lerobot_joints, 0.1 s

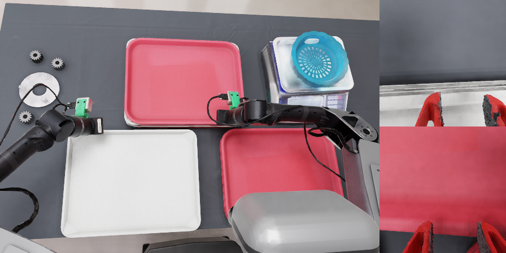R joints 24 159 -76 -31 -80 88, 458 -51 90, 23 13 -96, -2 -99 -13, 24. L joints -22 115 -78 11 53 -39, 449 387 81, 25 -25 -94, -3 -97 25, 24. Camera 183 206 1010, 27 -14 -95, -7 -99 13
{"right_j1.pos": 24.2, "right_j2.pos": 159.1, "right_j3.pos": -75.5, "right_j4.pos": -30.9, "right_j5.pos": -79.7, "right_j6.pos": 88.4, "right_grip.pos": 25, "left_j1.pos": -22.2, "left_j2.pos": 115.4, "left_j3.pos": -77.7, "left_j4.pos": 10.6, "left_j5.pos": 53.3, "left_j6.pos": -38.9, "left_grip.pos": 24}

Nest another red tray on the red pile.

{"right_j1.pos": 24.9, "right_j2.pos": 159.0, "right_j3.pos": -77.9, "right_j4.pos": -30.3, "right_j5.pos": -79.0, "right_j6.pos": 86.5, "right_grip.pos": 26, "left_j1.pos": -23.0, "left_j2.pos": 117.6, "left_j3.pos": -80.5, "left_j4.pos": 8.7, "left_j5.pos": 53.1, "left_j6.pos": -37.6, "left_grip.pos": 25}
